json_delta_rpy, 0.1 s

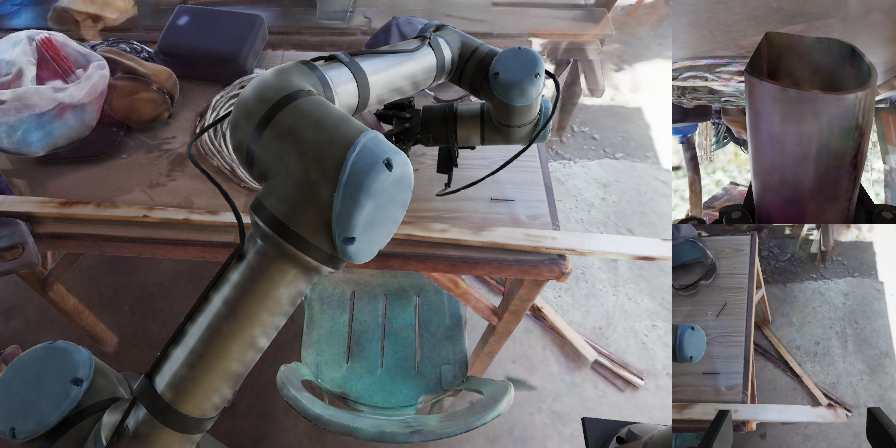R 376 -438 430, 49 1 -87, 2 -100 0, 88. L 534 55 125, 7 97 -22, -100 8 0, 57. Camera -111 -5 764, 56 11 -82, 11 -99 -6

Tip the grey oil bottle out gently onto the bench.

{"right": {"position": {"x": 2.6, "y": 5.8, "z": -0.1}, "rotation": {"roll": 0.0, "pitch": 0.4, "yaw": 1.6}}, "left": {"position": {"x": 0.4, "y": 3.3, "z": -2.9}, "grip": 0.19}}
